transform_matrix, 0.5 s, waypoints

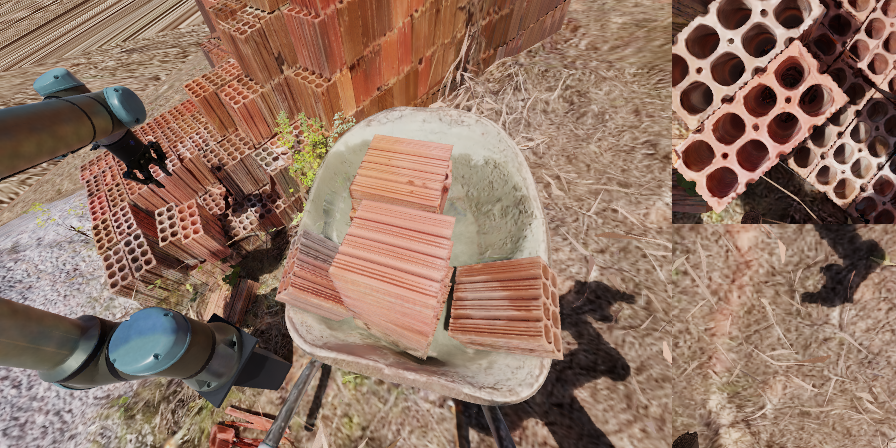R 383 -558 806, 49 2 -87, -1 100 1, 88. L 332 886 570, 3 4 -100, 98 21 4, 42. Camera 119 46 1041, 41 42 -81, 45 -87 -22
right matrix: -0.874 -0.014 0.485 0.383 -0.005 1.000 0.019 -0.558 -0.486 0.014 -0.874 0.806; gripper: 0.088
left matrix: -0.210 0.977 0.033 0.332 0.977 0.209 0.040 0.886 0.032 0.041 -0.999 0.570; gripper: 0.042

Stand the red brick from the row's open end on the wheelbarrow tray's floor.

left matrix: -0.190 0.982 0.000 0.295 0.982 0.190 -0.002 0.924 -0.002 0.000 -1.000 0.533
